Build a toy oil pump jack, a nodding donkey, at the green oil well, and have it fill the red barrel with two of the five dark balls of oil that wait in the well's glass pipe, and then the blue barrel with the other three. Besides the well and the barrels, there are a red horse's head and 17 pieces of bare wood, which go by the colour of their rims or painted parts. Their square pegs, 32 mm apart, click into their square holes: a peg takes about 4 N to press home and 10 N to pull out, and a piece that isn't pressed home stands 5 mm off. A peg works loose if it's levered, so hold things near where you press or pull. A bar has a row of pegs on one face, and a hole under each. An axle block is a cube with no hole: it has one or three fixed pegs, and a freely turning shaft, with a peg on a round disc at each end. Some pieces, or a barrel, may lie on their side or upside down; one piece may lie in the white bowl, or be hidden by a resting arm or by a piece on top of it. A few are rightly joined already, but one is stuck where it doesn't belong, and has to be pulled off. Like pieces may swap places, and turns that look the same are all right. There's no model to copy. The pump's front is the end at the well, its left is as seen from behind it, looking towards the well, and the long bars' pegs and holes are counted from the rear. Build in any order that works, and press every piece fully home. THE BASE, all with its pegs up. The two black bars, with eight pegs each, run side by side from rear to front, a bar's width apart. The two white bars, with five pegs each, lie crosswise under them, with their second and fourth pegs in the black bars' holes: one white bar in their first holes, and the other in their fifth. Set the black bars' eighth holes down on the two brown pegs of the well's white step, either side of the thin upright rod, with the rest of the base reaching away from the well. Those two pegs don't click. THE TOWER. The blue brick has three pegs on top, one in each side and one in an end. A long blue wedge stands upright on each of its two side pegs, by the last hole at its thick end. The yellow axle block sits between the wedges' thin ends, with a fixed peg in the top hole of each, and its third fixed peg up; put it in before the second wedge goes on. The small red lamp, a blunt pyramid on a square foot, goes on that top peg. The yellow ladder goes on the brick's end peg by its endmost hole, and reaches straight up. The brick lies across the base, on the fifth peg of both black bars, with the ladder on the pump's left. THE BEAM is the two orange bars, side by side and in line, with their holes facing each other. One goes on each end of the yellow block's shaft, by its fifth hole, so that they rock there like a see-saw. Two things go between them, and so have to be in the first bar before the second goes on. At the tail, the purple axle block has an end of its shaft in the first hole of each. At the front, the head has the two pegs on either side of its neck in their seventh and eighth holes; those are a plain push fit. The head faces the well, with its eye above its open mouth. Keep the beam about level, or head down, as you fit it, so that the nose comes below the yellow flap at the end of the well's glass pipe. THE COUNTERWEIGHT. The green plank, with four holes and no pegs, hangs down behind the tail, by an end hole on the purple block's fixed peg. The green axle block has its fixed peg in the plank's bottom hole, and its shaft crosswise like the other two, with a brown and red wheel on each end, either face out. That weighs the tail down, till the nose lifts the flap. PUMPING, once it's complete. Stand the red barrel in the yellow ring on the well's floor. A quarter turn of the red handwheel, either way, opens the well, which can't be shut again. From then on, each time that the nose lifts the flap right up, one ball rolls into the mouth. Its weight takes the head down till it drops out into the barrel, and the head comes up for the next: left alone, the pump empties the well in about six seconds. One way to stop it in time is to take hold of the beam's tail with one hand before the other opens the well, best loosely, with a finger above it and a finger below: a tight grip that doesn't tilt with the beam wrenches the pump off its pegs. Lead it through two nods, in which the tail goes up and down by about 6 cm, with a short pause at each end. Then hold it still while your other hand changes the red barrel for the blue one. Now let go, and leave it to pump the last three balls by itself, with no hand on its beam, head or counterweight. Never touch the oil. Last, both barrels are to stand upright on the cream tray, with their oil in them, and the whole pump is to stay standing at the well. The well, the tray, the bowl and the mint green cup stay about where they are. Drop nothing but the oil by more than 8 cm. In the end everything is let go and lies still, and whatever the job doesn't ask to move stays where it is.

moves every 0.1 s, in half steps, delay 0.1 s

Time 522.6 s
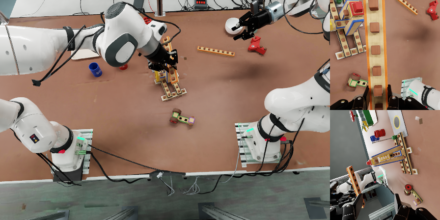C567 R584679431412534467541590484058e640593354 L508669370551586507585448511032e377586304

R501480514516492535500 L591520561506510468490
R501478514518492537500 L598518566506510466490
R501478514516492535500 L593518562506510468490
R501478514518494535500 L596520568506510466490
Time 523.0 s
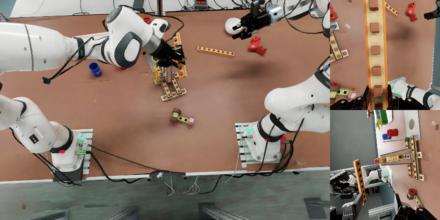C567 R584679432409524467527596495058e643595358 L518669376566575508575434506032e383587310

R501478514520494537500 L600520572508508464490
R501478514518496535500 L594520570508506468490
R503478512516496535500 L598522572510506467490
R503478514516496533500 L600520576510504465490
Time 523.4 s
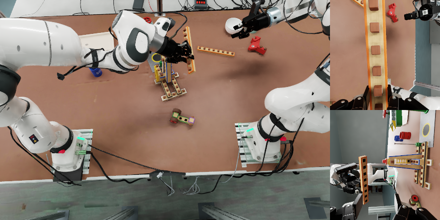C567 R584678433407514467513599506058e645598362 L529668383578562507563422500032e390590316

R501478512514496531500 L592520575510504467490e578546571
R501478512512496527500 L591522581510502467490e578552573
R501478510509498523500 L595522584512502465490
R500476508507498518500 L590522575510502469490
